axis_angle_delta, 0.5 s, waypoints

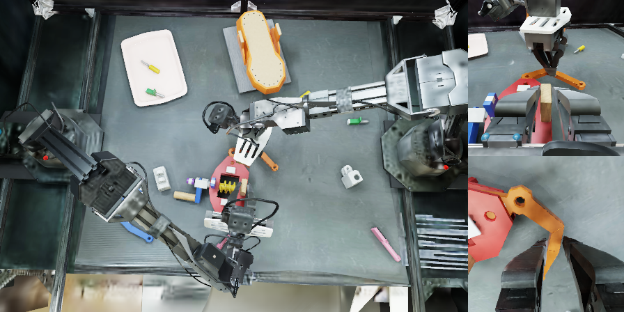R -2 -36 43, 2 -1 -100, 91 -41 2, 16. L -112 -4 86, 96 -14 -26, -14 -99 1, 14. Camera -284 22 937, 28 0 -96, 2 -100 1

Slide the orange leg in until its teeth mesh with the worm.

right position: -0.4 -0.1 -0.6; rotation: -0.94 0.31 -0.13 0.9; gripper: 1.6
left position: 0.0 0.0 0.0; rotation: -0.20 -0.32 0.92 0.1; gripper: 0.0
